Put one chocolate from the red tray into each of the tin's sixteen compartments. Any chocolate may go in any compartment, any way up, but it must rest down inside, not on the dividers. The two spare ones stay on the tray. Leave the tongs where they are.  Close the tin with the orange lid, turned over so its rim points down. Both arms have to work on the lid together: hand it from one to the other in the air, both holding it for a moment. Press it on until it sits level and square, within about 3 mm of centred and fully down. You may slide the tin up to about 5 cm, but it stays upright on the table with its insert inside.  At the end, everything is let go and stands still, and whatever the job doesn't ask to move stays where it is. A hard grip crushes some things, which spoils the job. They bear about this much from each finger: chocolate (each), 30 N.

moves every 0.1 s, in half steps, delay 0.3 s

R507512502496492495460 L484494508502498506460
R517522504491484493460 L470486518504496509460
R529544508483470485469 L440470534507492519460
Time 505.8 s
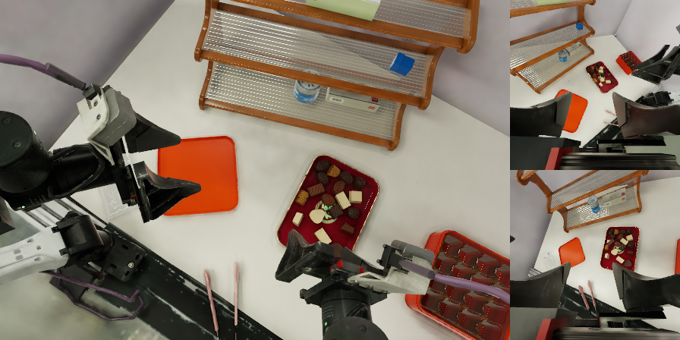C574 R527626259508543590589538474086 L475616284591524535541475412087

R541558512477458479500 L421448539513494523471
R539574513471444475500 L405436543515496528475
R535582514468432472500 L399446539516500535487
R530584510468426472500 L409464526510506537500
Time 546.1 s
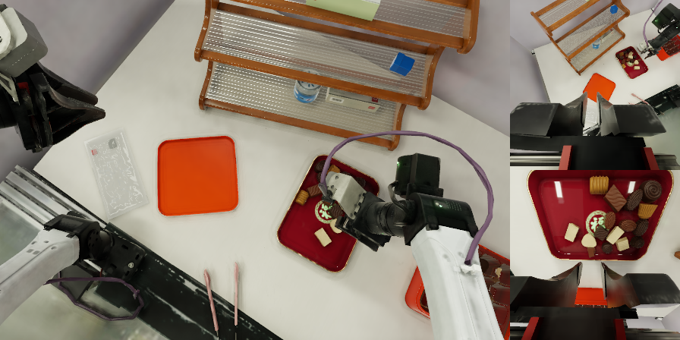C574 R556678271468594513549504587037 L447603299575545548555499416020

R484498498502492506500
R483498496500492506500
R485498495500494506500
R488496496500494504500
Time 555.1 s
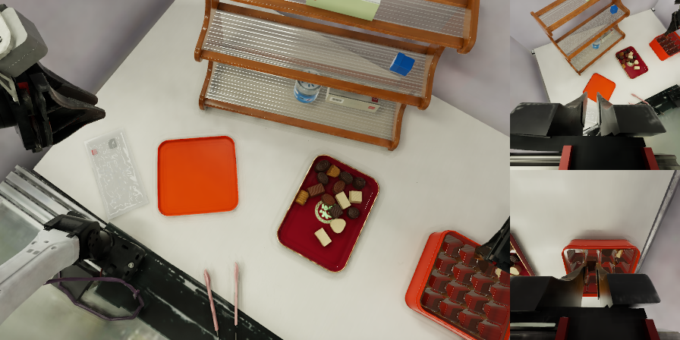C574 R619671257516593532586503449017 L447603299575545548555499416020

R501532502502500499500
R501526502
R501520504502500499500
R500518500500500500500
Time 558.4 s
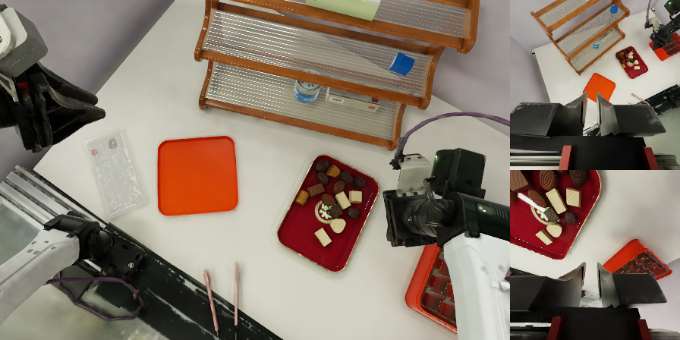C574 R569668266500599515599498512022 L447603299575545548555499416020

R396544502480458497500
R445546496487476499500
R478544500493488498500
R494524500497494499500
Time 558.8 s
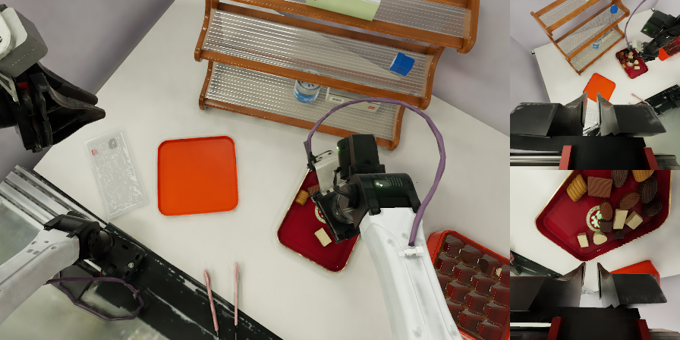C574 R543673268498600503590501544022 L447603299575545548555499416020

R495514498
R496504495
R498502494
R498502490
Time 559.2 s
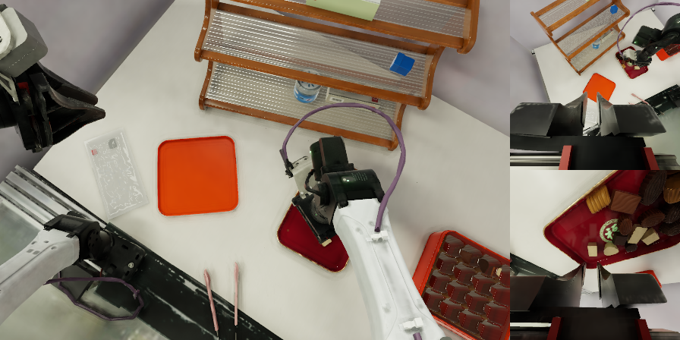C574 R539679268498600499587502549022 L447603299575545548555499416020

R498502490
R498502490
R500502489
R499502492
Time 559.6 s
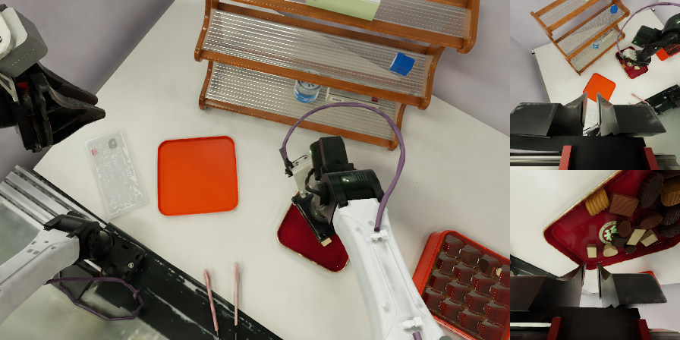C574 R539679269498600500587502549022 L447603299575545548555499416020

R498500494
R499500496
R499498496
hold
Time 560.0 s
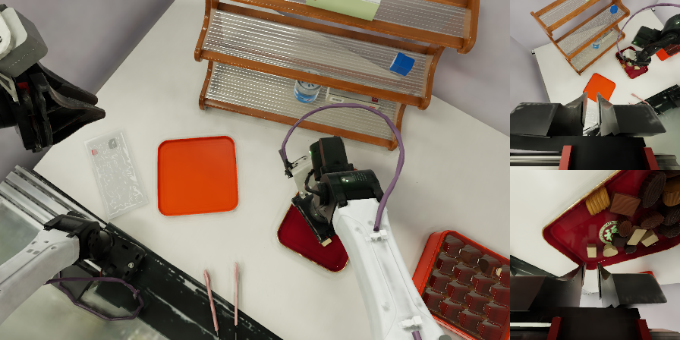C574 R539679268499600499587502550022 L447603299575545548555499416020

hold
hold
hold
hold
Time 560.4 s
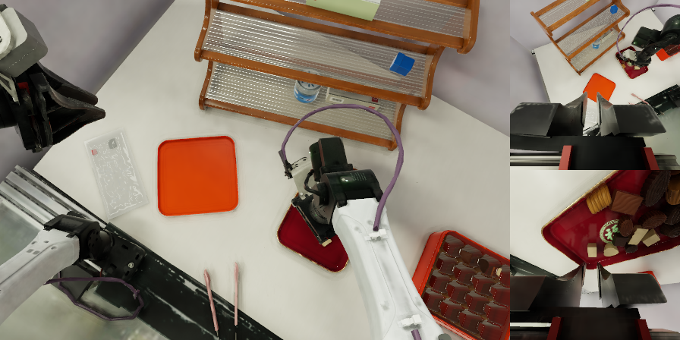C574 R539680268499600498586502550022 L447603299575545548555499416020

hold
R499510509506500500510
R500520517509498501510
R501530515509498501508
R501532515507498502500
R502532512
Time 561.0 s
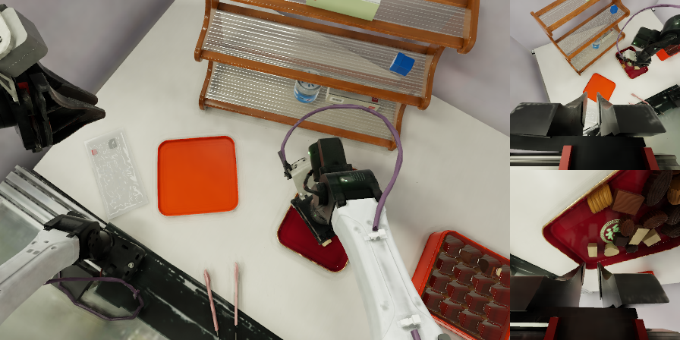C574 R539680267499600497586502550027 L447603299575545548555499416020

R502532510
R503530507
R503528507503500501500
R503524507
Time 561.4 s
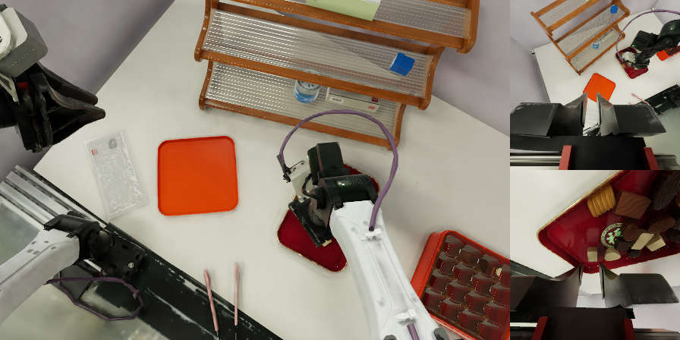C574 R539684267499600498586502551031 L447603299575545548555499416020

R503522507
R501520504500502500500
R503516503
R502514506
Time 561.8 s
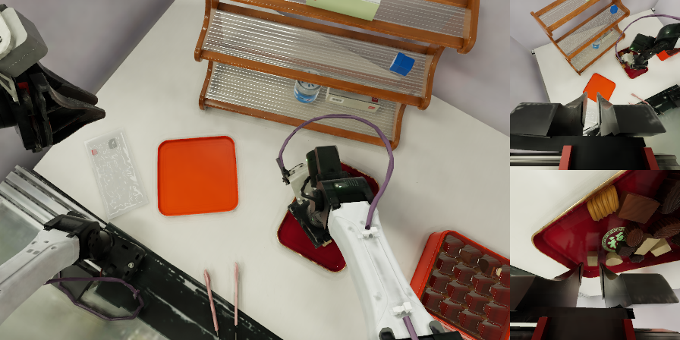C574 R539687267499600498585502552031 L447603299575545548555499416020

R502508506
R503506507
R502506506
R502506506
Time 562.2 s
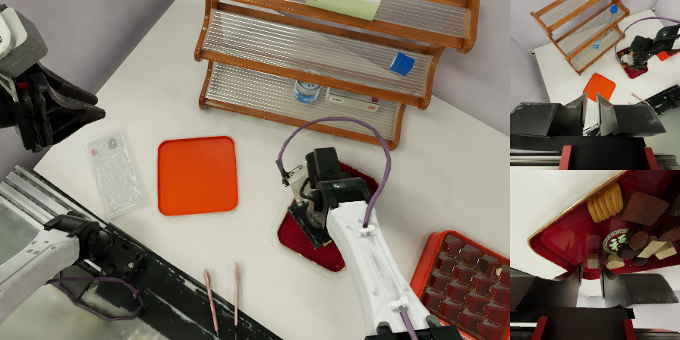C574 R539689266499600497585502552031 L447603299575545548555499416020

R502506506
R501504504
R503502501
hold
hold
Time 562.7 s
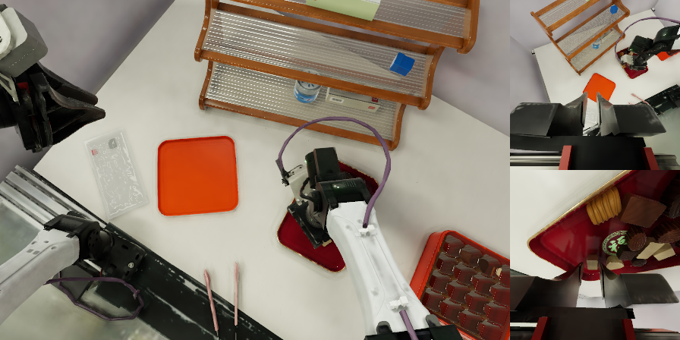C574 R539689267499600498585502552031 L447603299575545548555499416020

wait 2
R500500500500500500494
R500500500500500500494
R500500500500500500488
R500500500500500500488
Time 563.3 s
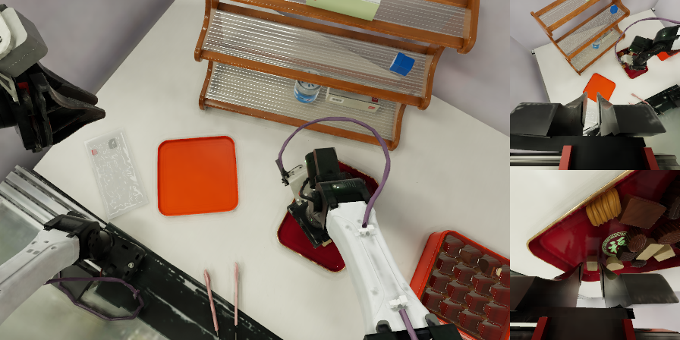C574 R539690267499600498585502552031 L447603299575545548555499416020

R500500500500500500488
R500500500500500500491
R500500500500500500494
R500500500500500500494
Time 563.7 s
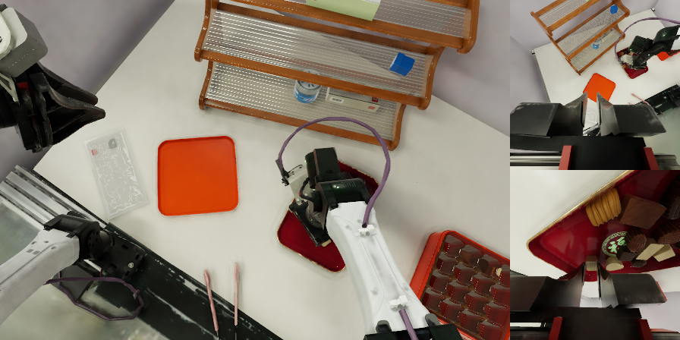C574 R539690267499600498585502552021 L447603299575545548555499416020

R500474500500500500504
R500450500
R503408501513512501500
R505370507530526501500
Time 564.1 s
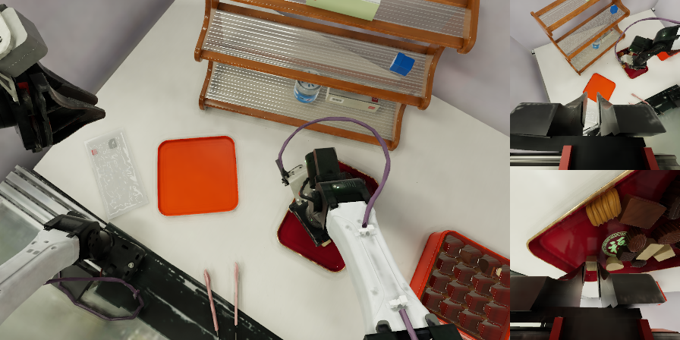C574 R539690267499600498585502552021 L447603299575545548555499416020

R534352510550540502500
R567348508561550502500
R608388497561558502500
R632428498558560501500
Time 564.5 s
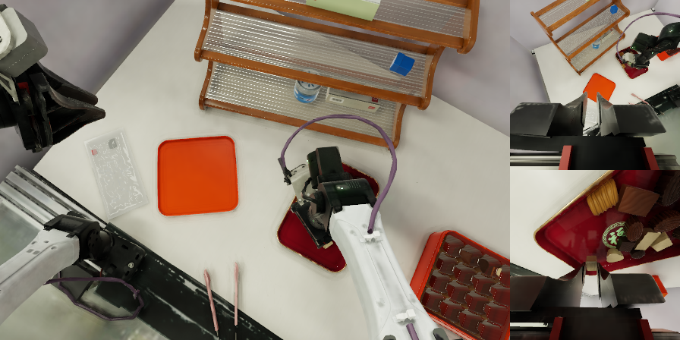C574 R539682267499600502588500548021 L447603299575545548555499416020

R639456504560558500500
R638460513564554499500
R638452524570552499500
R638444530575552499500
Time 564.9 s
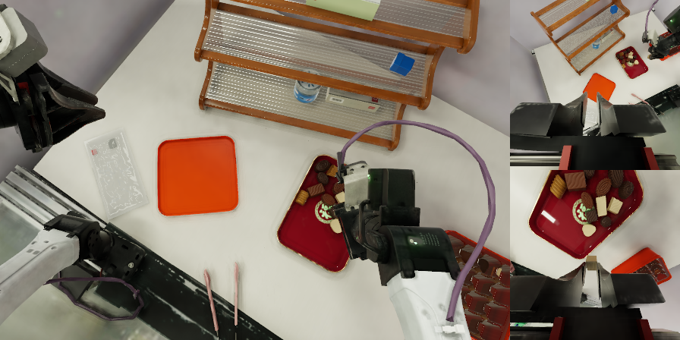C574 R555666262502596527597492521021 L447603299575545548555499416020

R640446534577550498500
R640448534578548498500
R640452534578548496500
R642450535579546493500
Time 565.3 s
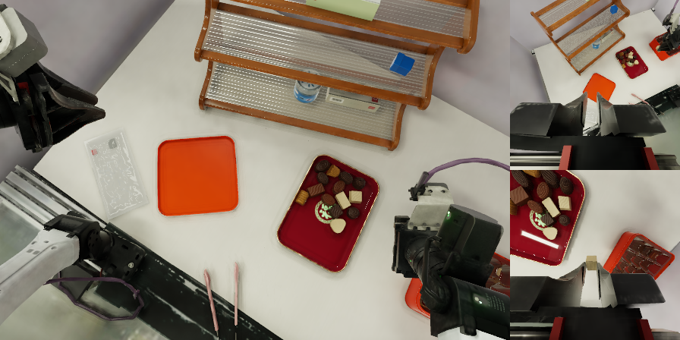C574 R577665258515587547599489488021 L447603299575545548555499416020

R628460538572538492500
R614472540565530490500
R579488543550514489500
R548502541535504491500
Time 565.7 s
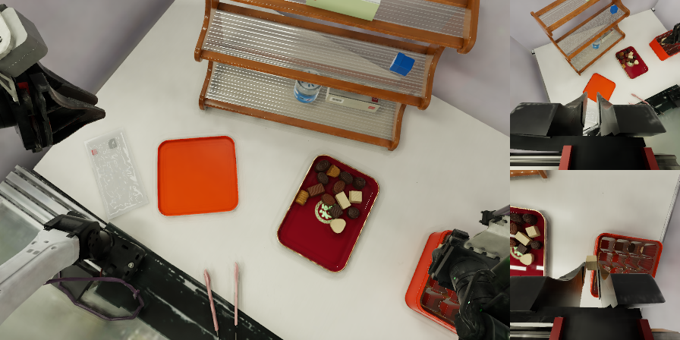C574 R597666256531573561591496459021 L447603299575545548555499416020

R525488537526498490500
R517470534524496491500
R518460530522498489500
R514462525518498491500
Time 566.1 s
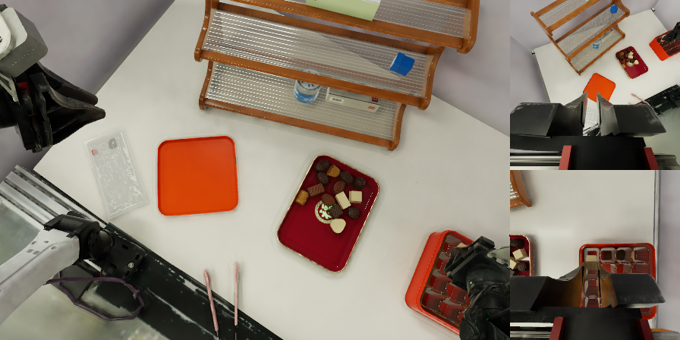C574 R607671257539563567586502449021 L447603299575545548555499416020

R512468521517498494500
R511472517515498494500
R510474515513498495500
R508480510509500496500
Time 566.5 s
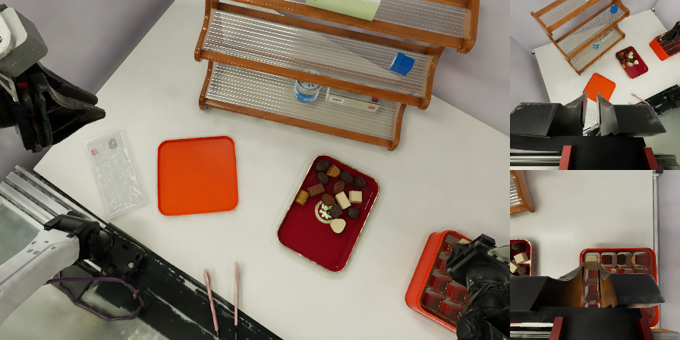C574 R608671259539560570586503449021 L447603299575545548555499416020

R504488505
R501494502
hold
hold
